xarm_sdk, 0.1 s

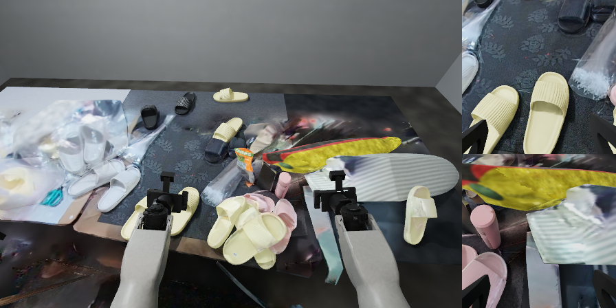R 605 -289 294, 80 -8 -59, 0 -99 13, 89. L 603 287 284, 78 6 -62, -3 -99 -13, 89. Base. Camera 159 59 1011, 66 1 -75, 1 -100 -1
right.set_servo_cartesian([605.0, -289.3, 293.8, 167.9, -52.7, 9.7])
right.set_gripper_position(843)
left.set_servo_cartesian([603.4, 287.4, 283.6, -168.0, -50.9, -11.1])
left.set_gripper_position(839)
base.move(0.0, 0.0, 0.0)

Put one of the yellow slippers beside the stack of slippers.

right.set_servo_cartesian([604.9, -289.3, 293.7, 167.9, -52.6, 9.7])
base.move(10.1, -2.6, 0.0)
